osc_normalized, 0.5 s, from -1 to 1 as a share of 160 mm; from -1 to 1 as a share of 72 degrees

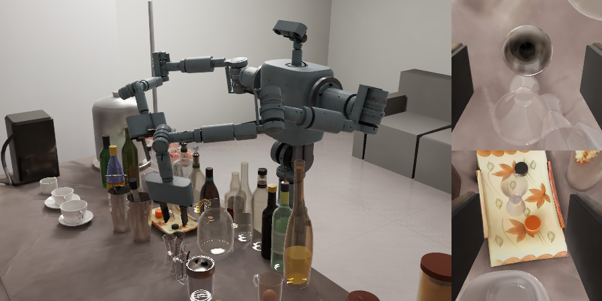R 522 -228 251, 9 61 -79, 99 -15 0, 47. L 623 123 153, -22 -16 -96, -57 82 0, 61. Camera 1333 1480 958, -52 -78 -34, -83 56 0

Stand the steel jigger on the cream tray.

[0.000, 0.000, 0.000, 0.000, 0.000, 0.000, -0.05, -0.019, -0.004, -0.155, 0.000, 0.001, 0.000, -0.40]
